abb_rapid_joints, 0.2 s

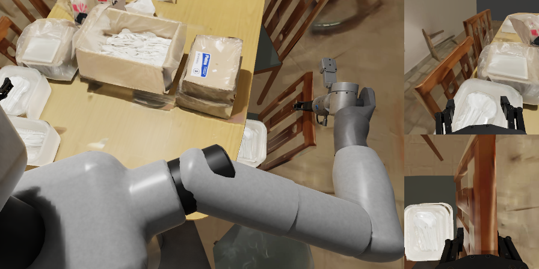R joints -72 51 61 -89 67 52 11, 171 -695 95, 35 -21 -91, -47 -88 3, 41. L joints -1 8 0 -102 -7 28 -8, 570 222 154, 95 -15 -28, -15 -99 0, 72. Camera -73 -184 858, 34 -18 -92, -37 -93 5
T_ROB_R: MoveAbsJ [-71.9,51.5,60.6,-89.3,67.1,52.0,10.5], vmax, fine, tool0;
T_ROB_R: g_MoveTo 41.4;
T_ROB_L: MoveAbsJ [-0.6,8.1,0.2,-101.7,-6.9,28.4,-7.6], vmax, fine, tool0;
T_ROB_L: g_MoveTo 72.4;

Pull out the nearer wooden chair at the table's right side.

T_ROB_R: MoveAbsJ [-73.2,52.4,62.0,-86.8,65.3,50.9,12.0], vmax, fine, tool0;
T_ROB_R: g_MoveTo 0.0;
